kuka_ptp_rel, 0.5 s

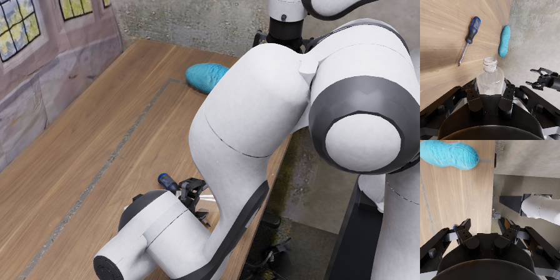R joints 1 -41 0 -154 -1 112 44, 325 -249 314, -1 -1 -100, -100 -3 1, 85. L joints -16 13 21 -140 -70 100 9, 408 78 162, -14 -91 -40, 10 -41 91, 58. Camera 171 668 926, 26 -69 -68, -94 -35 0

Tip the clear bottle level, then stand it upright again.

L: PTP_REL {A1 -0.37, A2 0.11, A3 0.45, A4 0.00, A5 -0.17, A6 -0.14, A7 0.16}
L: GRIP(18.4)
